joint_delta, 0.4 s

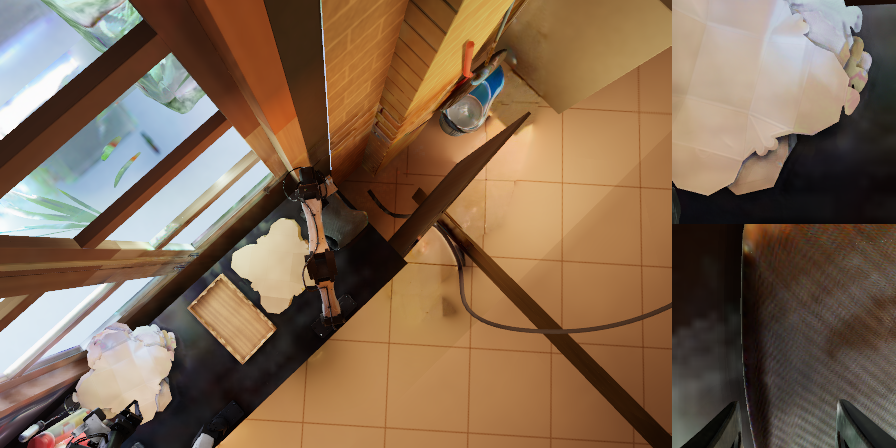R joints -33 137 123 -75 4 59, 388 -577 56, -2 -7 -100, -100 4 2, 42. L joints 12 77 97 -84 7 12, 273 352 293, 44 -2 -90, -2 -100 2, 98. Camera 188 -496 1382, 6 -6 -100, -68 -73 0

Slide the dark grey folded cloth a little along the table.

R506521493546480506499
